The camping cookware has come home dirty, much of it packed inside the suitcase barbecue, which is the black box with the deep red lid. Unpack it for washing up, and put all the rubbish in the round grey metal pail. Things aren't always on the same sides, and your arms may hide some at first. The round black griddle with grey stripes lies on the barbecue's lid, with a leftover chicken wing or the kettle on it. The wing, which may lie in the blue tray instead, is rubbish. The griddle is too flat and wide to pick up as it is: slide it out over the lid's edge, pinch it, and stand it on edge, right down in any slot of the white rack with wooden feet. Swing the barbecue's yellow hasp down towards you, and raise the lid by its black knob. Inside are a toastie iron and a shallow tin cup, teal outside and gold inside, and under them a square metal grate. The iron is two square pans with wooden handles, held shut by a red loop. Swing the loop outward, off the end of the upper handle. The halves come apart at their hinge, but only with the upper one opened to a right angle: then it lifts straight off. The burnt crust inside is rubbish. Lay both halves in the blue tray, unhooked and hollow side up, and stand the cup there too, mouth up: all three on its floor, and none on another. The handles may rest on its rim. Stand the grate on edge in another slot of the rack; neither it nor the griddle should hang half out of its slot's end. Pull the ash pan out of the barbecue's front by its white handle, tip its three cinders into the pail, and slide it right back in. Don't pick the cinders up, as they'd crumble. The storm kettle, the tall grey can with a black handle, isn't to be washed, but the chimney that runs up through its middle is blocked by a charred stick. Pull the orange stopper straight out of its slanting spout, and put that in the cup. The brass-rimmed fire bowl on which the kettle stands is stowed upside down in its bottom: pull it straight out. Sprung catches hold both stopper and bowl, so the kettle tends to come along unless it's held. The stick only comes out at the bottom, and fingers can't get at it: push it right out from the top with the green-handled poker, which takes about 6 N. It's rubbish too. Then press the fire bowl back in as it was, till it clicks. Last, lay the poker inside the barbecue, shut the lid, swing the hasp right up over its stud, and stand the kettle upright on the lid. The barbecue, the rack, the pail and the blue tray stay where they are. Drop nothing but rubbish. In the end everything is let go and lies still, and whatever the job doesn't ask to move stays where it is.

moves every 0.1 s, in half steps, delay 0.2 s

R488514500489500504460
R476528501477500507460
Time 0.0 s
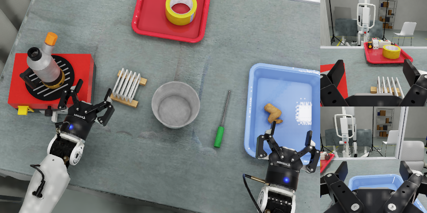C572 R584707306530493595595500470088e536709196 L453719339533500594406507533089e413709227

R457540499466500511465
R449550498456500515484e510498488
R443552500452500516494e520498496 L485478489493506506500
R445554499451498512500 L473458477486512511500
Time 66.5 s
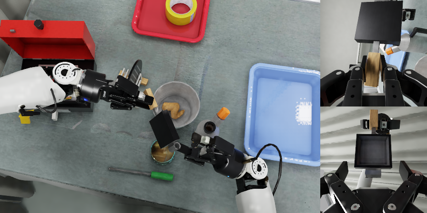C572 R508702293413465534459591488087e558703213 L492694314596517478520403514023e397648292

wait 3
R483492506
R466482511498498500500
R456478513
R456480515
R471488510
R485492505
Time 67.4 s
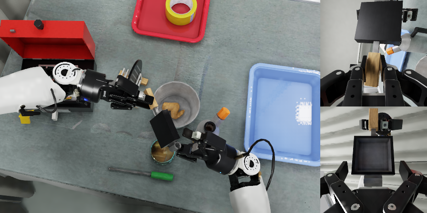C572 R500699295413465534459590487087e556704215 L492694314596517478520403514023e397648292

R495498503500502498460
R496498501500500498460
R500500498500500500460
R500500498500500500460
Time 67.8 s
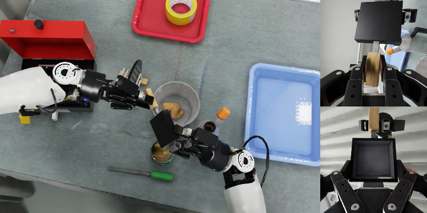C572 R498698296413465534459590487077e554704216 L492694314596517478520403514023e397648292

R500500498500500500460
R500500498500500500460
hold
hold
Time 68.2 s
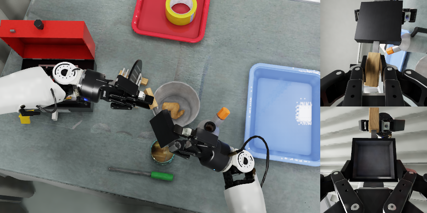C572 R498698296413466534459590487076e554704216 L492694314596517478520403514023e397648292

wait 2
L500500500500500500519
L498500500500500500519
L498500500500500500516
hold
R524508495501502494490 L473496506
R545516489502502489490 L447492511
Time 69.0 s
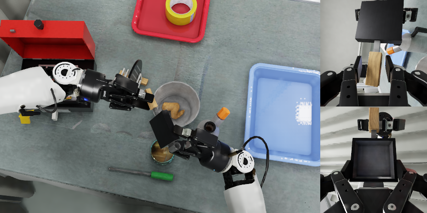C572 R498698296413466534459590487076e555704215 L492694314596517478520403513040e396648292

R558514492505510473490 L429498521497494507500
R555508499508516460490 L421506524492488512500
R557502500509516453490 L420524527484478520500
R557502500508516451490 L420540527477468525500
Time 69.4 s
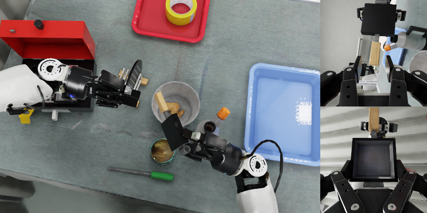C572 R506700294410477537472596491076e561702212 L481694316596519479522404516040e391646289

R557500500508516451490 L421546524475466528500
R557502498508516451490 L421546522475466528500
R562504504510516451490 L423544522475466528500e461492469
R565504507508516451490 L423544522473466528500e465494470
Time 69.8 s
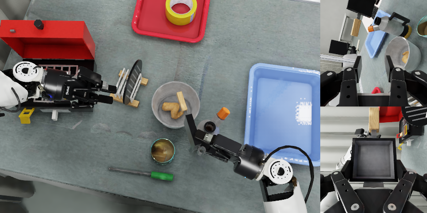C572 R517701295412506547506600498076e574695206 L466702322594534496533413537040e382643284

R571510518509516453490e534468489 L423544524473466528500
R579514527511516453490e530472496 L425546522475466528500
R587518537509516453490 L423544522475466528500
R595518544510516451490 L423544522473466528500
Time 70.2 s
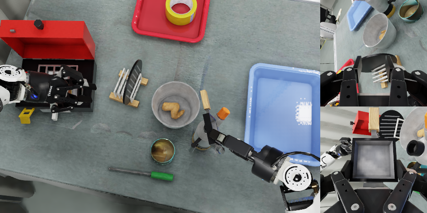C572 R531704297425532557540592501076e583688203 L450711326584553510537430561040e376641279

R602524548510518451490 L423544524475466530500
R604526550508516451490 L423544524475468530500
R603540554509516453490 L423544522475468528500
R600550559511516453490 L425544524475468528500
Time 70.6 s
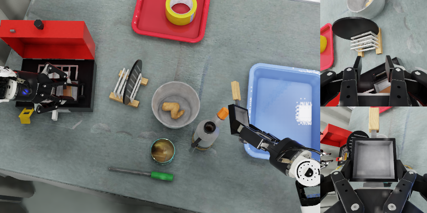C572 R551709306447551567570572500076e588683206 L435721331568572517531451582040e374640278

R586570560509516455490 L425544522475468528500
R572578563510514459490 L425546522474466530500
R564586562508512462490 L424548520474466530500
R564586562508514460490 L428548519475468528500
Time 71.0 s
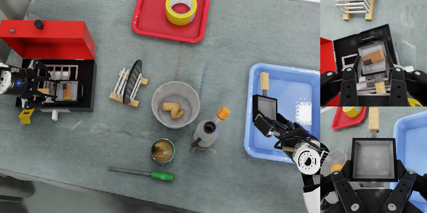C572 R573724318478561576591541494076e587682214 L417730336544588516514476596040e378641281

R564584562508514460490 L442540514478476523500
R562584563506512462490 L453534510483482518500
R550568555506510470490 L476520505492490510500
R536552546505508476490e446508572 L492506500497498505500
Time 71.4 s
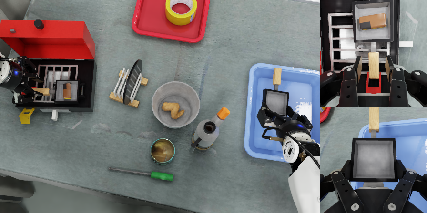C572 R587741328501560580598516487076e580686224 L405737340529595509499490600040e384644286

R518524527503504487490 Le510488508
R501502514 Le510490508
R502492508
R501494504
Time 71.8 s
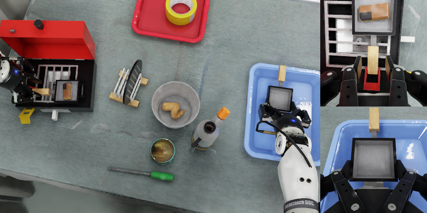C572 R593750335513558580598502483076e572688235 L403739340526596508496493600040e388645288

R501496504 L497502496
R501496504 L497502496
hold
R498496502
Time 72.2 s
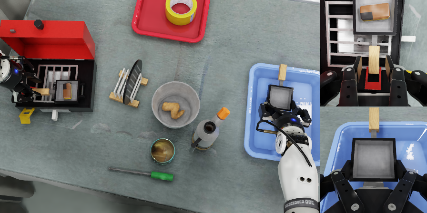C572 R593750335513558581598502482076e572688235 L403739340525596508497493600040e388644288

hold
hold
hold
hold
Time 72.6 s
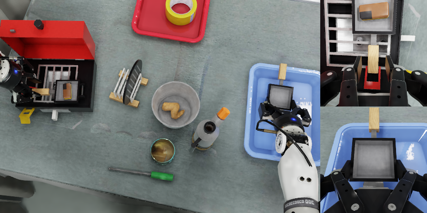C572 R593749335513557581598502483076e572688236 L403739340525596508496493600040e389644288

R502518500 L504514501
R502536500 L509530502
R496542503500498498490 L510540500
R495540505 L512540500
R497526505 L508528498e529516510
R495510505 L505518497e522506510
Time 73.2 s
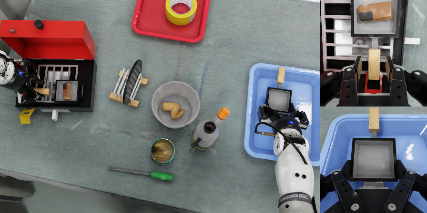C572 R594756335514557581598501483076e568688240 L405744341525596508497493600040e392648289

R497502505502500500514 L498506500499502504460
R496502503502500500510 L501502504500502502460
R496500503500498500509 L498500500500500500473
L498502498500500500481
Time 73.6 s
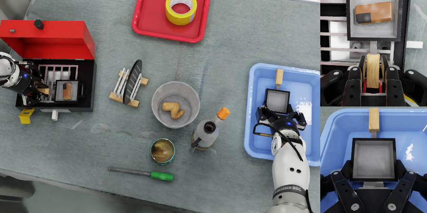C572 R594759335514556581598501482080e565687244 L406747341525596507497493600024e395650291

R498494490 L498502498500500500481
R496488480 L498502500500500500481
R501480455 L498490500
R498472443 L498480498e503472505
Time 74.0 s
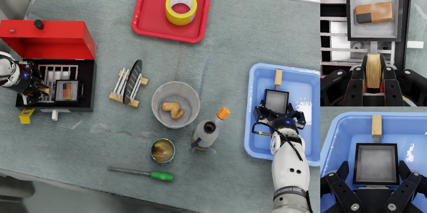C572 R592757336513556582599501484085e567687241 L406747341525596508497493600020e395649291

R478458431495490497500 L502456500e495448505
R454446426491478496500 L505436505
R434434426489466494500 L549426492502510500490
R424430428486460493500 L586426472502518500490
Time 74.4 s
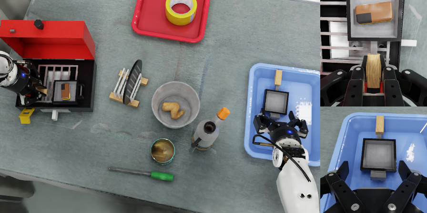C572 R586747324507558581600500491085e578688221 L406741340525597507498494600020e395641292

R414430430484458493500 L617426464501522496490
R412430430484456493500e539462459 L617430464501522496490
R409432433486456493500e529466472 L626446460504526497490
R407434437486458493500 L630458457504526497490
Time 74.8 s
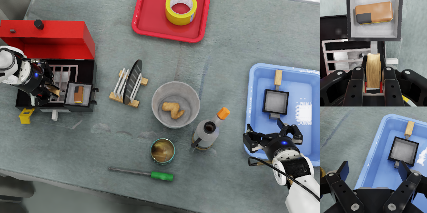C572 R571734312489565575598496517085e588682210 L423729333525597503509495599020e394629292

R400440439486458493500 L633470452500526498490
R397442444486456493500 L631476453500526498490
R388452452487456495500 L633480450502526498490
R382458463489456494500 L632480448502526500490
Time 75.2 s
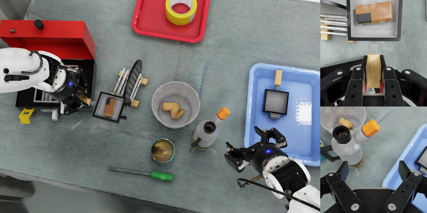C572 R550721299471573562588495547085e592677209 L448722323526597499526494596020e403622294

R370460484489454494500 L632482448500526500490
R368458505489454494500 L632482448500526500490
R389460517491464498500 L610484457500520500490
R411466516493472497500e449506588 L589486467502516498490e558506502
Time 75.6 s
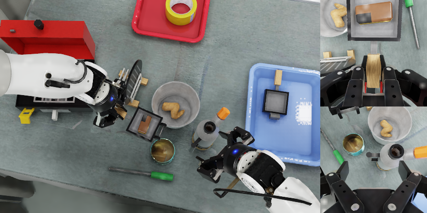C572 R526713293459581542569498572085e589678221 L474719313525597495542494590020e419620297

R453482510498484498500 L548492486502510498490e527508501
R483492506500494500500 L519498492
hold
hold
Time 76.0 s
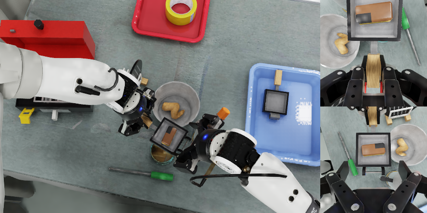C572 R511708296454583532556500583085e580680236 L488717307525597493551493586020e429620298

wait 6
R489522506498498502500
R480542512
R474552512
R472550512
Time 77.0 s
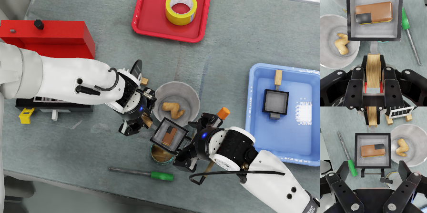C572 R510711297454583531556500583085e579680236 L488717307525596493551493586021e429620298

R481534506
R490516502
R498506500498500502460
R498504500498500502460
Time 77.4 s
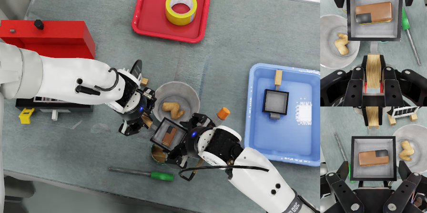C572 R506718299453583530555501583085e575684237 L488717307525596493551493586021e429620298

R500502500500500500460
R500502500500500500460
R500502500500500500460
hold
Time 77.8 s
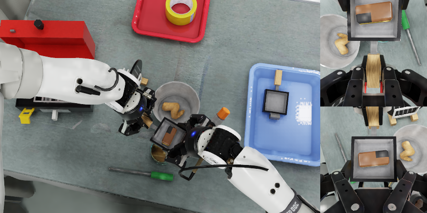C572 R506719299453583530555502583076e575684237 L488717307525596493551493586021e429620298

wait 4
L500500500500500500521
L500500500500500500521
L500500500500500500517
hold
R513486512504500497490 L490474502
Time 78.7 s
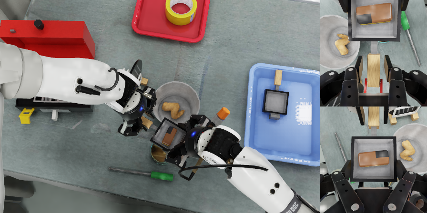C572 R506720299453583529555502583076e575684237 L488717307526596493551493586038e429620298

R525474521505500495490 L483446506
R533496571510502490490 L471426518504490497500
R533526612515502485490 L462420522507480493500
R528538627517500482490 L445424530509466484477
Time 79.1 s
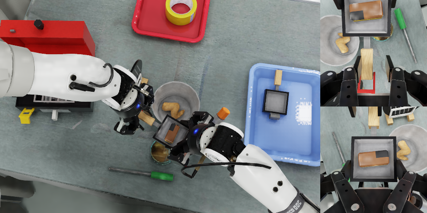C572 R510718305456584533555496583076e574682241 L485709308526596493549493587039e423614296

R524536628517500482490 L434430536512456479477
R520526608520500479490 L424434538512452477484
R516516587524500477490 L426434536512452477500
R508502547525500472490 L422452537512450477500
